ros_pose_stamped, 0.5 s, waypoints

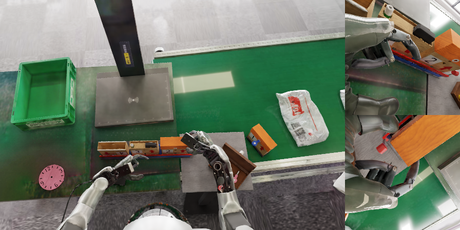R 472 -113 157, 1 71 -71, 100 -2 0, 45, tips 23 108 121, 23 162 124, 2 108 56, -15 114 66, -36 110 60. L 358 107 130, -28 -89 -37, -94 33 -9, 68, tips 22 -102 129, 23 -182 126, 2 -109 60, -15 -115 69, -37 -114 64. Camera 73 -34 1300, 43 -1 -90, -3 -100 -1
right_pose: {position: {x: 0.4719, y: -0.1130, z: 0.1568}, orientation: {x: -0.660, y: -0.647, z: -0.273, w: 0.269}}
right_gripper: {position: 0.0449}
right_thumb: {thumb_x: 0.0226, thumb_y: 0.1076, thumb_z: 0.1212}
right_index: {index_x: 0.0228, index_y: 0.1617, index_z: 0.1239}
right_middle: {middle_x: 0.0018, middle_y: 0.1076, middle_z: 0.0562}
right_ring: {ring_x: -0.0149, ring_y: 0.1143, ring_z: 0.0657}
right_little: {little_x: -0.0360, little_y: 0.1099, little_z: 0.0604}
left_pose: {position: {x: 0.3583, y: 0.1066, z: 0.1302}, orientation: {x: 0.458, y: -0.689, z: 0.355, w: 0.436}}
left_gripper: {position: 0.0680}
left_thumb: {thumb_x: 0.0219, thumb_y: -0.1020, thumb_z: 0.1294}
left_index: {index_x: 0.0226, index_y: -0.1821, index_z: 0.1260}
left_middle: {middle_x: 0.0017, middle_y: -0.1091, middle_z: 0.0602}
left_ring: {ring_x: -0.0148, ring_y: -0.1149, ring_z: 0.0687}
left_little: {little_x: -0.0369, little_y: -0.1143, little_z: 0.0644}

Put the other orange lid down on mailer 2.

right_pose: {position: {x: 0.4714, y: -0.1139, z: 0.1536}, orientation: {x: -0.660, y: -0.647, z: -0.274, w: 0.266}}
right_gripper: {position: 0.0000}
right_thumb: {thumb_x: 0.0226, thumb_y: 0.1073, thumb_z: 0.1214}
right_index: {index_x: 0.0228, index_y: 0.1613, index_z: 0.1239}
left_pose: {position: {x: 0.3584, y: 0.1068, z: 0.1302}, orientation: {x: 0.458, y: -0.689, z: 0.354, w: 0.436}}
left_gripper: {position: 0.0720}
left_thumb: {thumb_x: 0.0219, thumb_y: -0.1022, thumb_z: 0.1294}
left_index: {index_x: 0.0226, index_y: -0.1815, index_z: 0.1262}
left_middle: {middle_x: 0.0017, middle_y: -0.1091, middle_z: 0.0601}
